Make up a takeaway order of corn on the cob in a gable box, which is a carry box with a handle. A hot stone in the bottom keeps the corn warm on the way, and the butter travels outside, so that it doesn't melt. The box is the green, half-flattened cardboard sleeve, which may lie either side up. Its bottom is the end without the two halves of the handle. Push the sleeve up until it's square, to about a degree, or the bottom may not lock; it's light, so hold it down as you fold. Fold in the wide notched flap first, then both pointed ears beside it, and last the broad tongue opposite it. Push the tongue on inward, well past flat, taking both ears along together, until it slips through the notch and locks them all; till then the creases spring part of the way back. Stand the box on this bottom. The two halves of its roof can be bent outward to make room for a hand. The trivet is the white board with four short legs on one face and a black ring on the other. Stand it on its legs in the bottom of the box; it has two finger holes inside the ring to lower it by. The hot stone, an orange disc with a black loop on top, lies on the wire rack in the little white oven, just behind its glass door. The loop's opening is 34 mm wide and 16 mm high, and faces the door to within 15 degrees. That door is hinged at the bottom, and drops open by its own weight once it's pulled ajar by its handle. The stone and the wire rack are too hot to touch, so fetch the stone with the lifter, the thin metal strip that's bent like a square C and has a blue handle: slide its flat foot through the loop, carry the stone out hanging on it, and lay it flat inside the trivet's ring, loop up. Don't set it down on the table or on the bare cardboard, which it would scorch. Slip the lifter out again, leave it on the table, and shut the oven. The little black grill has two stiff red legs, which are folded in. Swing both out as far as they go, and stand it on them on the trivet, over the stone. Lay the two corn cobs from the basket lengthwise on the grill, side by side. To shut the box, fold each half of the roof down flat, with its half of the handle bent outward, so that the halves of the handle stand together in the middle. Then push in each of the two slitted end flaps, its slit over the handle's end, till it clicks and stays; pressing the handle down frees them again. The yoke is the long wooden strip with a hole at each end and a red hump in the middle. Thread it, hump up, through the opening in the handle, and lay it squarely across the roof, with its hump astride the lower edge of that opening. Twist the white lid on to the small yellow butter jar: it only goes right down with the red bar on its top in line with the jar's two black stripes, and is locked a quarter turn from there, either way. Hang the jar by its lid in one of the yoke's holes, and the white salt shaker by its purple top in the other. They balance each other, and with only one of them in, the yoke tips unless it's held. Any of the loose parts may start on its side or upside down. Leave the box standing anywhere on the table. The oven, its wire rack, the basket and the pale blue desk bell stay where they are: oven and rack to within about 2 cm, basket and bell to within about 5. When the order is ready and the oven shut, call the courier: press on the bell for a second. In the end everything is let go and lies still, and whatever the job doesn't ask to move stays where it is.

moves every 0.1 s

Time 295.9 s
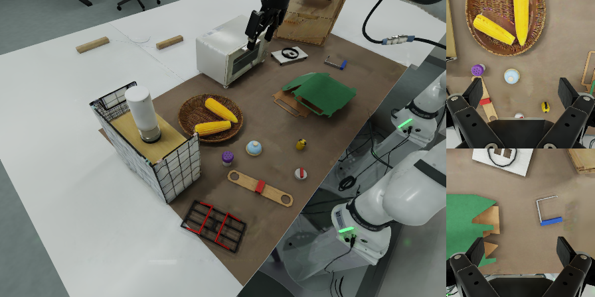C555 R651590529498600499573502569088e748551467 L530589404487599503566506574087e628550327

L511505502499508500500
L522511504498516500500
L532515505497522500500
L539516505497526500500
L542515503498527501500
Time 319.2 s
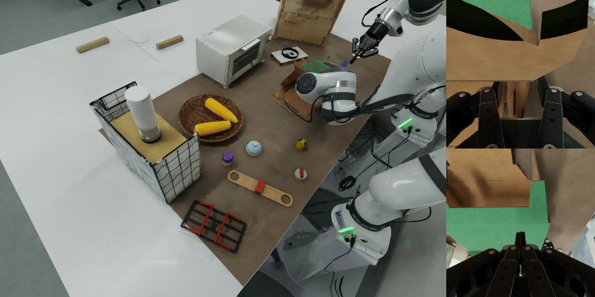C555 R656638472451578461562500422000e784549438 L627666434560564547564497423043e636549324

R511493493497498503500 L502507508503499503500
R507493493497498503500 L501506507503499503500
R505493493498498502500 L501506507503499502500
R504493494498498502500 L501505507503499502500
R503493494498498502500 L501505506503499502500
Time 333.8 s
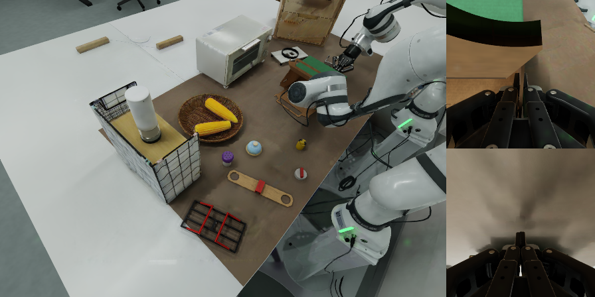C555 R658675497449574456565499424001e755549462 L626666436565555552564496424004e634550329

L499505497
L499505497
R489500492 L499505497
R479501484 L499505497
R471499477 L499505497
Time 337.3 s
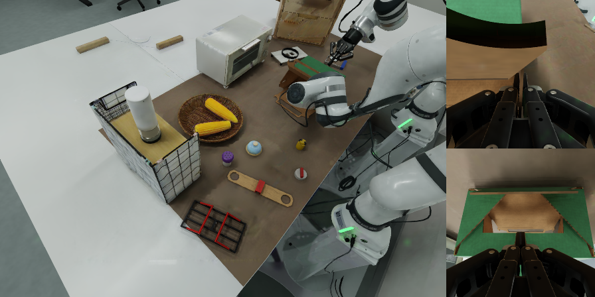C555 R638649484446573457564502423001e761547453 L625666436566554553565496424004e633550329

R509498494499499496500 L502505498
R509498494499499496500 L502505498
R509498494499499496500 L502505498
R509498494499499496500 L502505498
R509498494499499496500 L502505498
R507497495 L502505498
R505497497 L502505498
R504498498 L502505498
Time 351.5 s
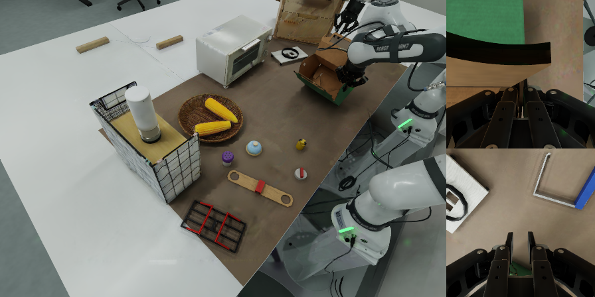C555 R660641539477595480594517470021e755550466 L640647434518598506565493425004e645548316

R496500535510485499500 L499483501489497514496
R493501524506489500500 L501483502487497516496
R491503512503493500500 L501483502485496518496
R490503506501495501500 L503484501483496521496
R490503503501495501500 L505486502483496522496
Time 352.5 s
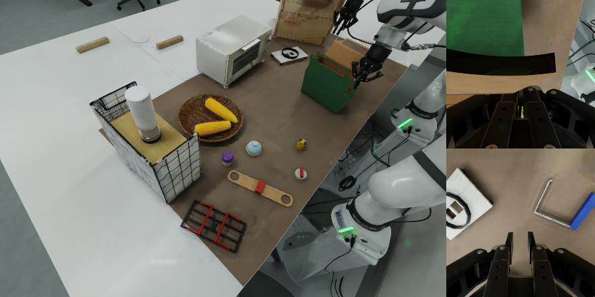C555 R661641546480597485596517478021e753550469 L648643433473591467568493427004e646553341

R490503502500496501500 L508500507483496523496
R490503502500496501500 L506502508487496519496
R491503502501496501500 L504504508491497515495
R491503502501496501500 L500505507495497509495
R491502502500497501500 L496507504497497506495
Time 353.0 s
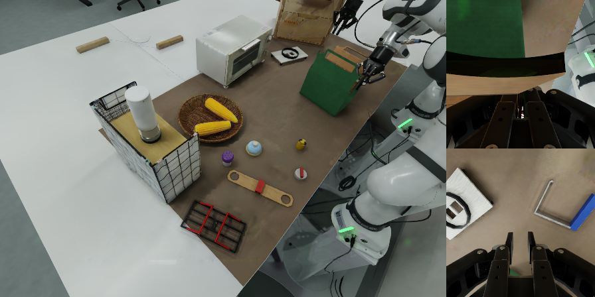C555 R661641546480597485596517479021e753551469 L652645434459579455569494428004e647560356

R491502501500497501500 L493506502499497504495
R492502501500497501500 L492506501500497504495
R492502500 L492505500500497504495
R493501500 L492505500500498503495
R493501500 L492505500500498503495
R493501500 L492505500500498503495
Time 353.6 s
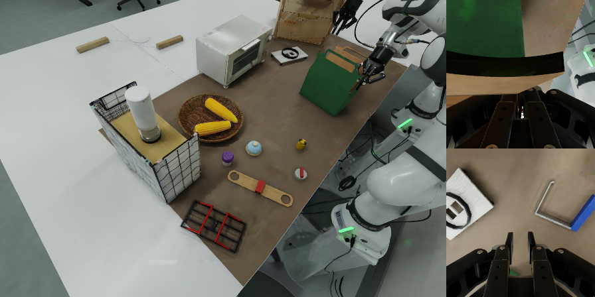C555 R660641547480597485596517480021e752551469 L652645434459578454569494428004e648561357

R493501500 L492505500500498503525
R493502500 L492505500500498503525
R493502499 L492505500500498503525
R494501499 L493502502501498503514
R494500498 L494495503503498503500
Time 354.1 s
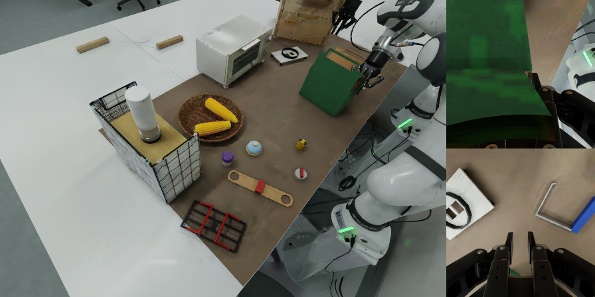C555 R660642547480597485597517481021e752551470 L651649434459577451571493430029e647562359

R495500498 L496490504504499502500
R495500498 L497488504504500502500
R495500497 L498488504504500502500
R495500497 L498488503504500502500
R495500497 L498488503504500502500
R495500497 L498488503504500502500
R495500497 L498488503503500502500
R496500498 L498488503503500502500
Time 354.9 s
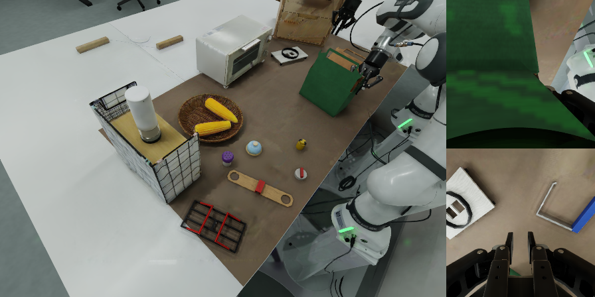C555 R659641547480597485597517482021e751551470 L650649434458576451571494430029e647563359

R497500499 L500474504503502502500
R498500499 L501459505504503502500
L502446506503503503500
L503451503503504502500
L501450504502505502500
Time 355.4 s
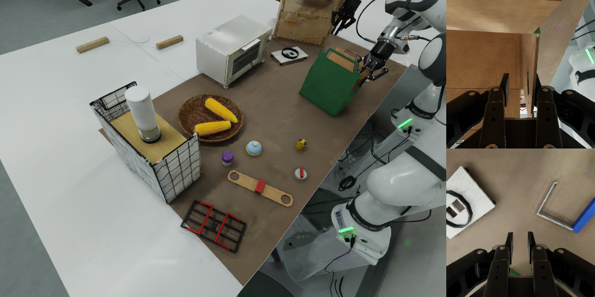C555 R659642547480597485597517482021e751551470 L650639436456577454571498430029e648562358

L498449504501505502500
L495445505500505502500
L484448506500505501500
L474453507500504501500
L468460506500503500500
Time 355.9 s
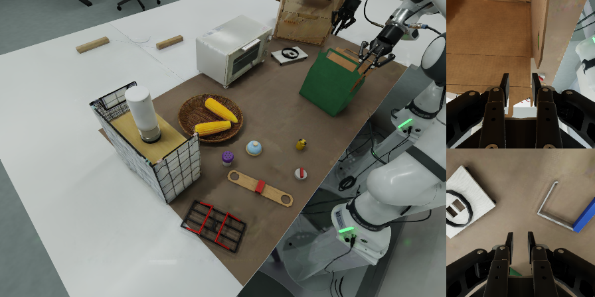C555 R659641547480597484597517482021e751551470 L645625439453577456569501427029e648561357

L465470500
L464477494
L467483486
L469487480499503500500
L471493474499503500500
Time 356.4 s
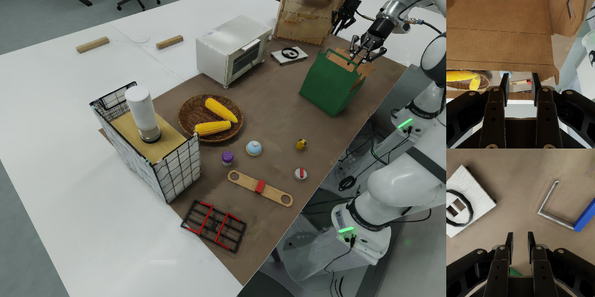C555 R659641546479597484597518482021e751551470 L633620437454576455570500428029e645559354

L472497472500504500500
L473502471501504500500
L474506471501504500500
R486506501505495499500 L476510471501504499500
R472511502510490498500 L478512472501503499500
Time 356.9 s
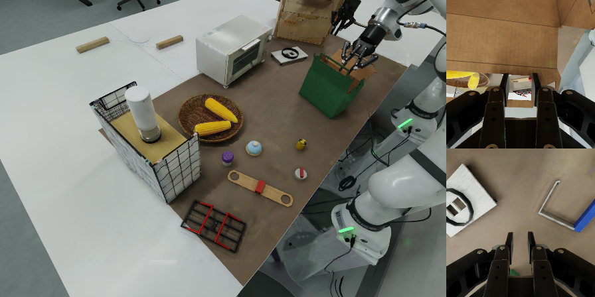C555 R657642546479597485597518484021e751551470 L624624430453576455569500428029e644555346

R472511503510491498500 L484508478501503499500
R467514504513489497500 L487509480501503499500
R464516507516487496500 L489511482501503498500
R472512509514489496500 L492508485501503498500
R468513508514488496500 L494503488501503498500
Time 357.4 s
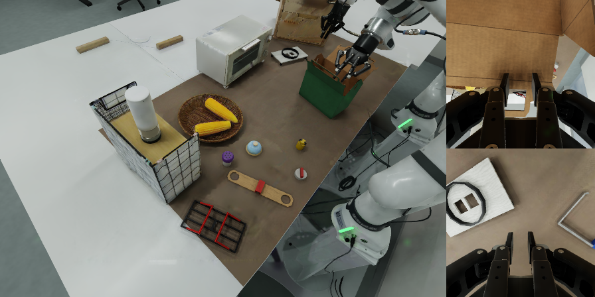C555 R645647545483598495599517501021e745553472 L620630426452575455569500427029e644553342

R464513510516487496500 L497497491502503498500
R471510510513489497500 L499494493502503498500
R466512508514488497500 L499493494502502498500
R463512509516487497500 L499493494501502498500
R470509509514489497500 L499494495501502498500
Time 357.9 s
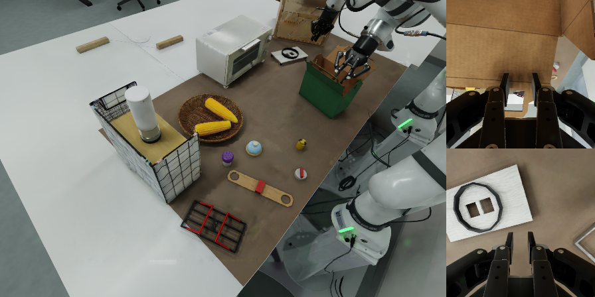C555 R633652546486599508598513518021e738557474 L619630425452575455569501427029e644553340

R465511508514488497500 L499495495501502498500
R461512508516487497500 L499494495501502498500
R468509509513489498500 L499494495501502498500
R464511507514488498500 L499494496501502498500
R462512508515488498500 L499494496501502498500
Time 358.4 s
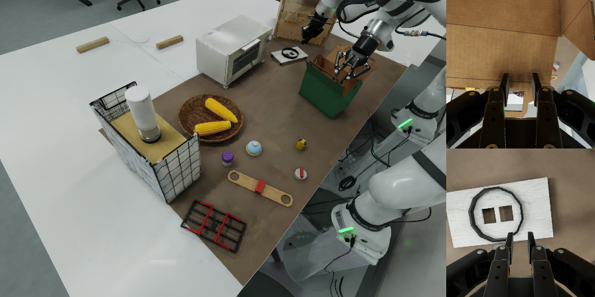C555 R621656546486597519594506534021e730561475 L619630425452575455569501427029e644553340

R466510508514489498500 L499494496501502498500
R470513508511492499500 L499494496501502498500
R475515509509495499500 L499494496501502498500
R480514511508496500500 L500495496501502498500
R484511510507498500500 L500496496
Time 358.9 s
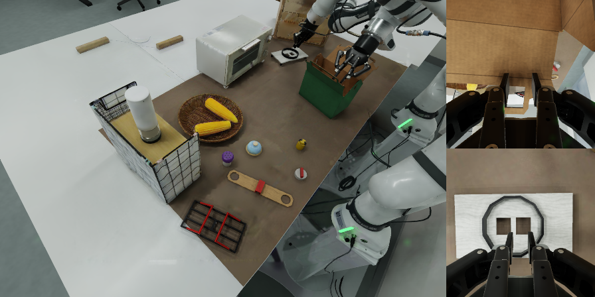C555 R613663546485595526590502544021e724566477 L619629424452576456567501426029e644552339

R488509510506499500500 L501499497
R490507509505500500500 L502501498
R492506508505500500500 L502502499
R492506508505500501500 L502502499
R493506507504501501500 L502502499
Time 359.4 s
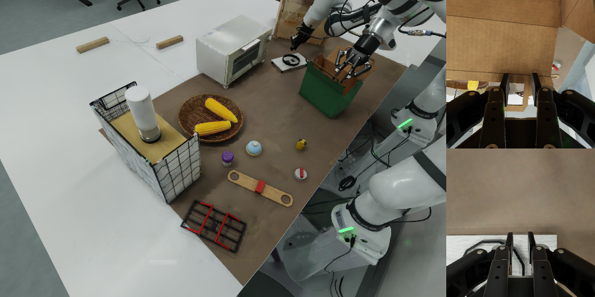C555 R610667547485595527589501545021e721569478 L619628424451576457567501426029e644552338

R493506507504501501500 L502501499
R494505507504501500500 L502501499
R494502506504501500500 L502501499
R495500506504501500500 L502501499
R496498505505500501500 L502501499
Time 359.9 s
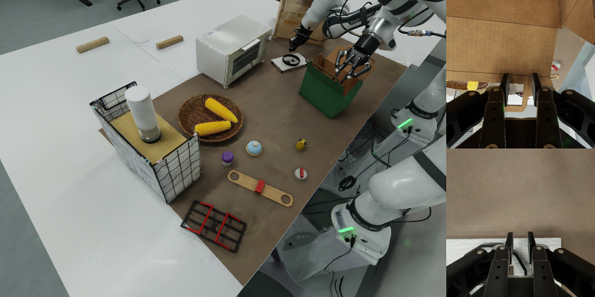C555 R609669548485595527589501545021e720570479 L619629424452576457567500426029e644552338

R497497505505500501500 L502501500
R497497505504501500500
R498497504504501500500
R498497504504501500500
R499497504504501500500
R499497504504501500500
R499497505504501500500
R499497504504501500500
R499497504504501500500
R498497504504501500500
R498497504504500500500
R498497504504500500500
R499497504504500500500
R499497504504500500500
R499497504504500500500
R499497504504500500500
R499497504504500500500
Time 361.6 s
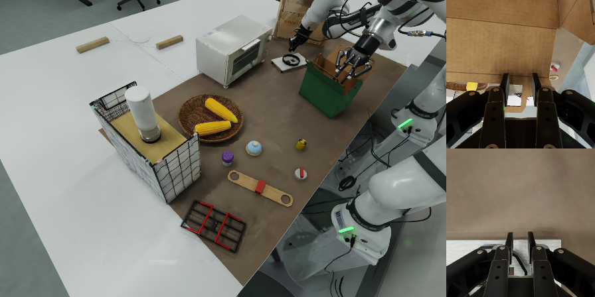C555 R609669548485595528589501545021e719570479 L619629424452577457567500426029e644552338

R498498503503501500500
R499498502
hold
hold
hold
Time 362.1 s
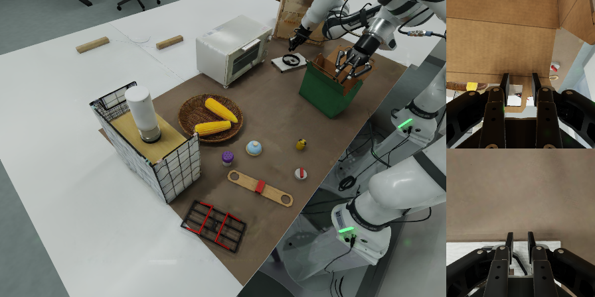C555 R609669549485594530590500545021e719570478 L619629424452577457567500426029e644552338

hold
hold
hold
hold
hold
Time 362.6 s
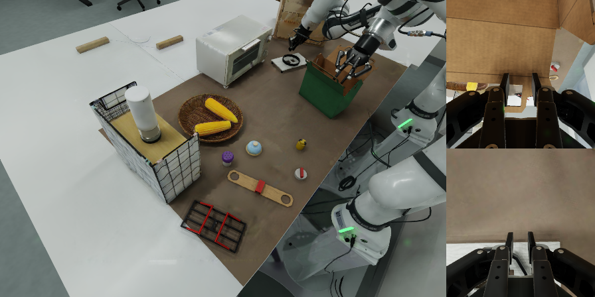C555 R609668549485594530590500544021e719570478 L619629424452577457567500426029e644552338

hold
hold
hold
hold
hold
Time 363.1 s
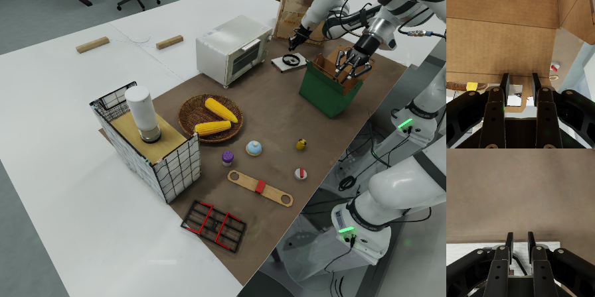C555 R609668549485594530590500544021e719570478 L619629424452577457567500426029e644552338

hold
hold
hold
hold
hold
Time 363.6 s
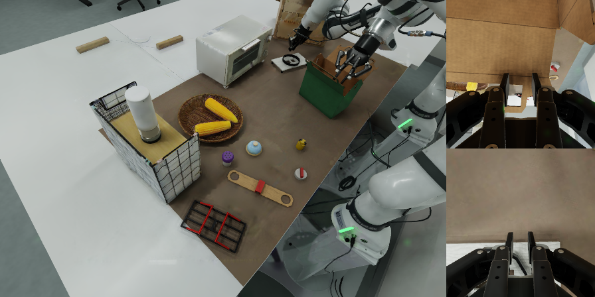C555 R609668549485594530590500544021e719570478 L619629424452577457567500426029e644552338

L504499503503500496500
L508498505505500492500
L510497507508500489500
L510494507509500487500
L511492506510500486500
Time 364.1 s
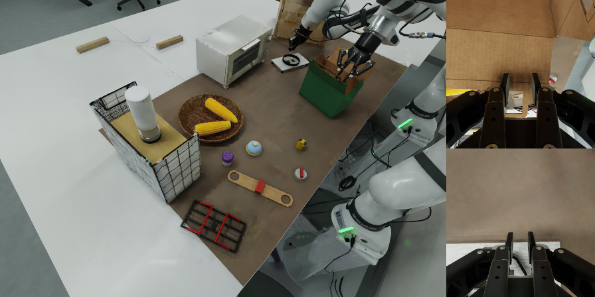C555 R609668549485594530590500544021e719570478 L623629427462585463567497426029e644551336

L511491506510500486500
L512492505511500486500
L512493504511500485500
L510486501510500486500
L508478499509500487500
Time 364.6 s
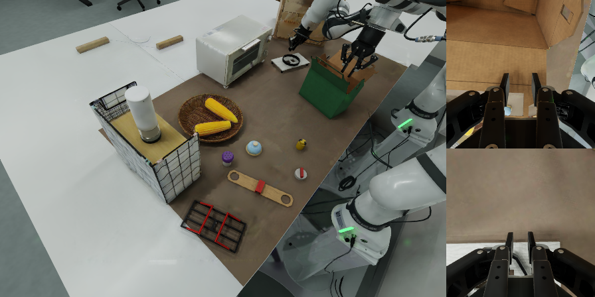C555 R609668549485594530590500544021e719570478 L629625431480595475567494426029e644550330

L504466497508500490500
L502458496507500492500
L501463497505500495500
L491466502506495496470
L481469507507489496470
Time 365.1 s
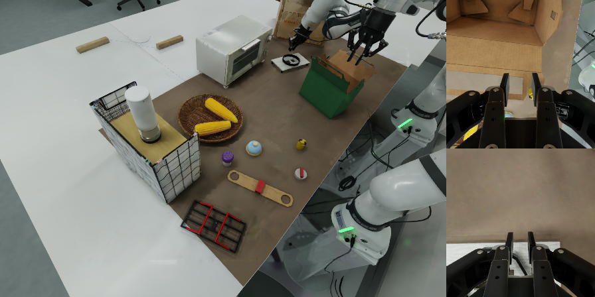C555 R609668549485594530590500544021e719570478 L628612433489598485567497426021e644549324

L482479505504490497471
L475490510506486498487
L472499516507482500500
L477503515506483500500
L473506518507481500500
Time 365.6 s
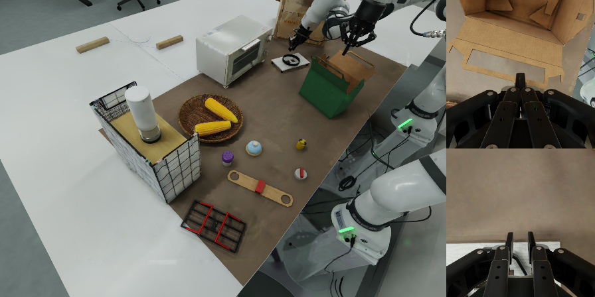C555 R609668549485594530590500544021e719570478 L618608437492599493578502437000e643549324

L470508522508479501500
L475508519506482501500
L472509519507480500500
L469509522508478500500
L475508518507481500500
